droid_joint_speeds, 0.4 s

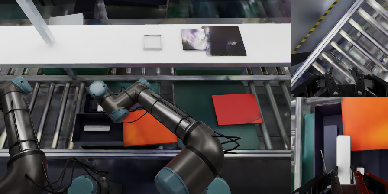R joints 132 -69 90 -117 -97 -49, 416 202 175, 15 -3 -99, -99 -1 -15, 34. L joints 122 -88 98 -100 -90 82, 350 680 266, 0 0 -100, 77 64 0, 54. Camera -6 0 1153, 45 2 -89, 1 -100 -2

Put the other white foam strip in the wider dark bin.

[0.26, 0.21, -0.20, 0.00, 0.01, 0.26, 1.00, 0.00, 0.00, 0.00, 0.00, 0.00, 0.00, 0.38]
